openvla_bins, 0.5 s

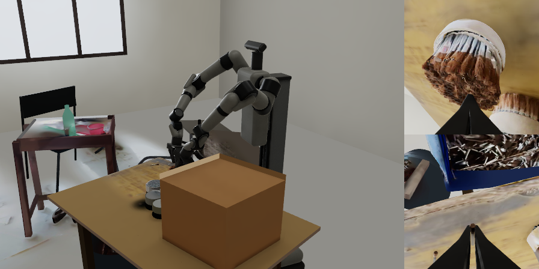R -152 145 1960, -13 99 10, 53 16 -83, 5. L -124 169 1791, -46 76 46, 49 64 -59, 0. Camera 835, 0 -94 -34

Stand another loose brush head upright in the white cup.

134 117 112 120 171 104 0 128 128 128 128 128 128 0
